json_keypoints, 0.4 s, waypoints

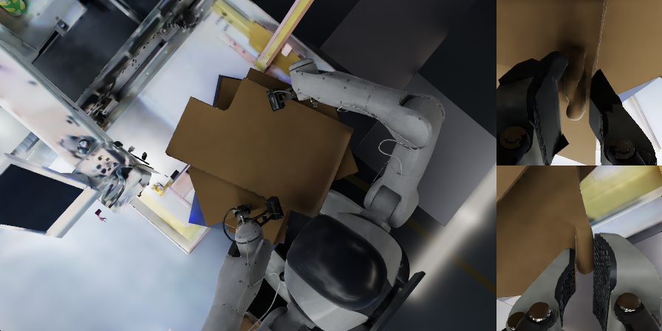R 415 -385 148, 2 -17 -99, 86 -50 10, 10. L 305 63 146, 30 -18 -94, -82 46 -35, 11. Camera 349 -16 1540, 3 -4 -100, -77 -64 0
{"right": {"points": [412.6, -365.1, 265.8, 402.3, -377.9, 146.0, 427.9, -392.8, 149.1]}, "left": {"points": [268.8, 85.0, 258.9, 291.9, 70.6, 141.0, 317.4, 56.2, 151.8]}}

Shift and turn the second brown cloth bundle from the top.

{"right": {"points": [420.2, -362.5, 239.9, 414.9, -378.1, 120.6, 432.2, -387.9, 122.8]}, "left": {"points": [243.0, 79.6, 230.5, 270.8, 63.4, 114.4, 287.1, 54.1, 121.3]}}
